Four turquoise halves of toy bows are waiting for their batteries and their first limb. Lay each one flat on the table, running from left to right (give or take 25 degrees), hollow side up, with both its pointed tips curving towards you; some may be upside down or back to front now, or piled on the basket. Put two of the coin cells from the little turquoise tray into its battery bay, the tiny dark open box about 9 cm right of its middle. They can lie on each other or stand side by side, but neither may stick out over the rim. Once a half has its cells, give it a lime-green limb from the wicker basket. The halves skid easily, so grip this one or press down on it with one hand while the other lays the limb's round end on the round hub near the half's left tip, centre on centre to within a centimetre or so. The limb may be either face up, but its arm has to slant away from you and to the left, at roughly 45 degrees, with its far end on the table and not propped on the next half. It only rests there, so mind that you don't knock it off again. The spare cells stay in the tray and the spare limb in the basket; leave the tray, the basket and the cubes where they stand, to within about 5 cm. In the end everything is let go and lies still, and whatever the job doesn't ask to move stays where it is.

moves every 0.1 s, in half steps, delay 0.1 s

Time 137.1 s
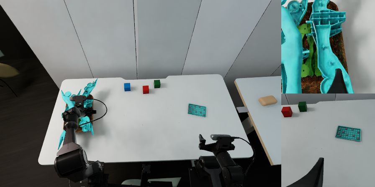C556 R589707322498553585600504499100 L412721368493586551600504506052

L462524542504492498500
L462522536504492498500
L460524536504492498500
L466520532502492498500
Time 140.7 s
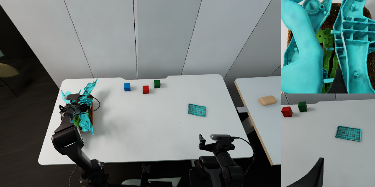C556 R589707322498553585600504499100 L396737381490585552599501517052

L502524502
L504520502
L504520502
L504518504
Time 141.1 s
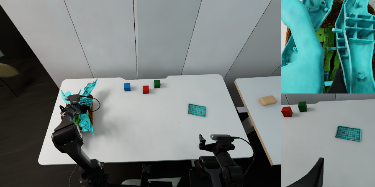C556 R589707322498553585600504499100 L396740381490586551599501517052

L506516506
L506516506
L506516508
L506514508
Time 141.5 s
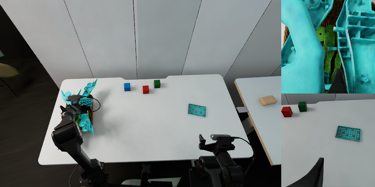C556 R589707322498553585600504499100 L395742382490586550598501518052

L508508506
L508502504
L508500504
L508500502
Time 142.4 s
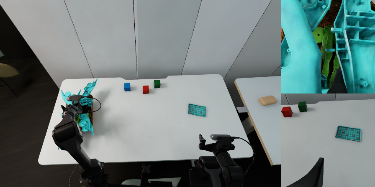C556 R589707322498553585600504499100 L396744383491586551599501517052

hold
L500500500500500500460
L500500500500500500460
L500502500500500500462
L500500500500500500467
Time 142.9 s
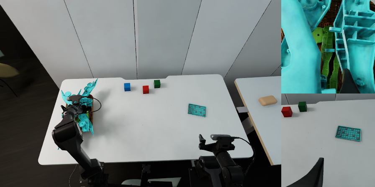C556 R589707322498553585600504499100 L396744383491586551599501517034

L500502500500500500467
L500502500500500500467
hold
hold
hold
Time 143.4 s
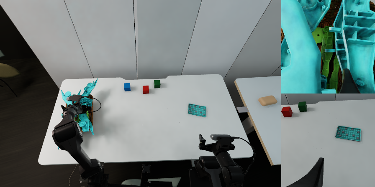C556 R589707322498553585600504499100 L396744383491586551599501516034

hold
L500478498
L500456498
L530452509500510500490
L555452521500522502490
L559464521500524500490
L565480523500528500490
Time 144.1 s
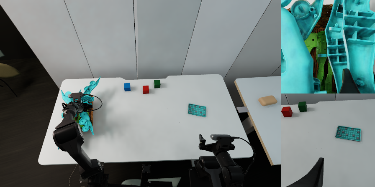C556 R589707322498553585600504499100 L401739385494586551599501510034

L571488525500532502490
L575494528500534502490
L581500530500534500490
L583504530498534500490
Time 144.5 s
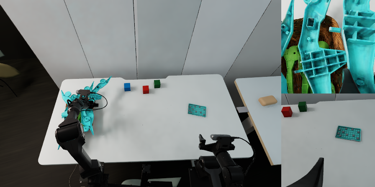C556 R589707322498553585600504499100 L412738390501586551600502493033

L581504530498532500490
L581504530498534500490
L583504530498534500490
L581504528498534500490
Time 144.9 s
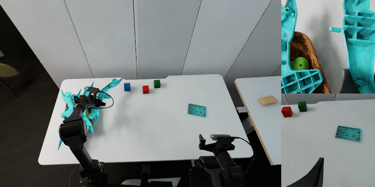C556 R589707322498553585600504499100 L424739395510586550597503475033

L583504528498534500490
L583506530496534498490
L579504528496532498490
L581504528498534498490
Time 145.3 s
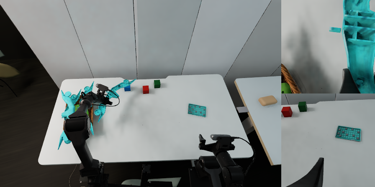C556 R589707322498553585600504499100 L437741401519587546590503457033

L583506528498534498490
L583506528498534498490
L585506526498534498490
L585506526498534498490
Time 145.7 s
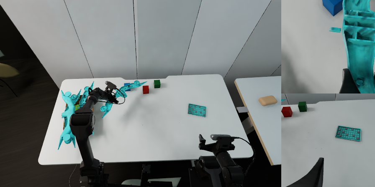C556 R589707322498553585600504499100 L450743406528587541581502441033

L583506524498534496490
L585508520498534496490
L587510516498536496490
L585510514498534496490
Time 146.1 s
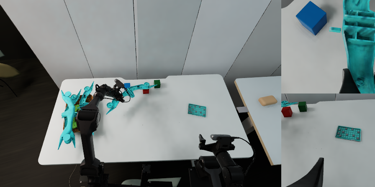C556 R589707322498553585600504499100 L463746411536587535568502427033

L588510508498536496490
L588510504500536496490
L584510500500534496490
L586512494500534494490
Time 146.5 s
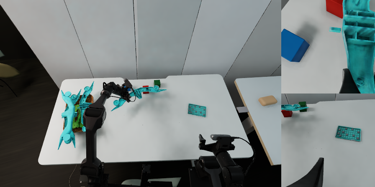C556 R589707322498553585600504499100 L477749414543586529553501416033

L587512490498536494490
L583510488498534496490
L583512482498536496490
L583512478500536496490
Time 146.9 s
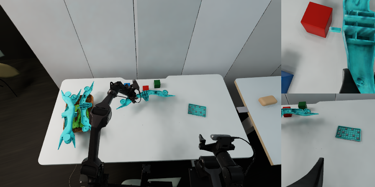C556 R589707322498553585600504499100 L490753414549585521537501407033

L577512478500534494490
L553504481500524496490
L541506484498518496490
L535506488498516496490
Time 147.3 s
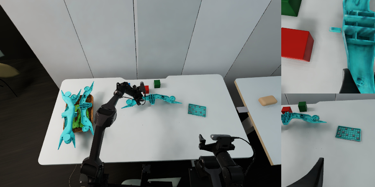C556 R589707322498553585600504499100 L501757412553584513522502402033

L535508488498516496490
L531508485498514498490
L523502487498512498490
L514502491498508498490
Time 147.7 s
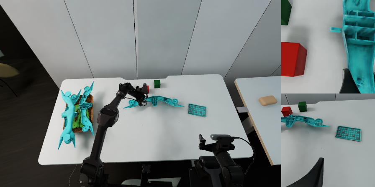C556 R589707322498553585600504499100 L506760411555583510515502401033

L506504492
L504506492
L504508494
L502510494
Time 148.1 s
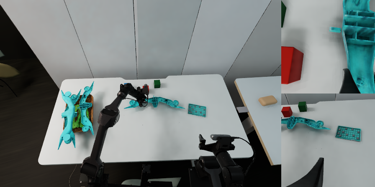C556 R589707322498553585600504499100 L507762411555583508513502401033

L502508492
L502502494
L502496496
L502494498
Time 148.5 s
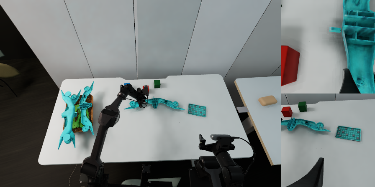C556 R589707322498553585600504499100 L507764410555583507512501401033

L502494496
L502494496
L502494498
L502494498
L500494500
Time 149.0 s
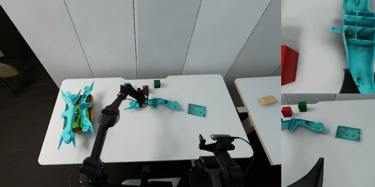C556 R589707322498553585600504499100 L507764410556583507512500401033

L500494500
L500494500
L500496500
L500496502
L500496502
L500496500
L500496502
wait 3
L500506500
L502512500498500502490
L502516500
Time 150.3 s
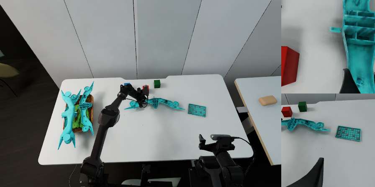C556 R589707322498553585600504499100 L507764410556583507512500401033

L502518498496500504490
L500526494494500504490
L500532492494500506490
L498532490494500506490
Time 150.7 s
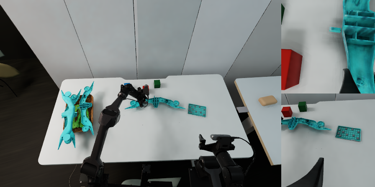C556 R589707322498553585600504499100 L508764411556582508513501401033

L496532492494500506490
L496532494496500504490
L494532496
L494534496
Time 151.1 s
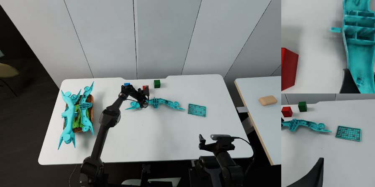C556 R589707322498553585600504499100 L508767411555583507513500401033

L496536496
L496536494
L496536496
L496534498
